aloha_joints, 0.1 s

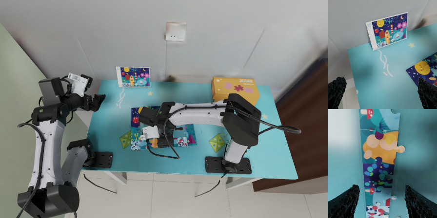R joints 71 100 65 -54 0 -27, 97 -22 39, 1 1 -100, 99 14 1, 61. L joints 15 37 40 -43 31 23, 231 282 198, 76 -33 -57, -39 -92 1, 94. Camera -195 -25 826, 50 1 -87, 4 -100 1
[0.267, 0.642, 0.690, -0.759, 0.541, 0.404, 1.00, 1.247, 1.741, 1.134, -0.945, 0.007, -0.475, 0.65]

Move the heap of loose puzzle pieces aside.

[0.267, 0.642, 0.690, -0.759, 0.541, 0.404, 1.00, 1.256, 1.759, 1.123, -0.916, 0.007, -0.452, 0.64]
